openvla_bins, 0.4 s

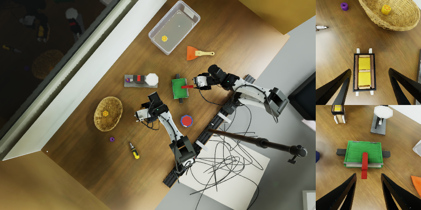R 229 -133 1330, -73 8 68, -13 -99 -2, 49. L -86 54 1338, -58 18 79, -32 -95 -2, 75. Camera 1424, 0 -6 -100

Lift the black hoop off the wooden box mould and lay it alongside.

128 128 128 128 128 128 136 130 129 137 123 132 130 207
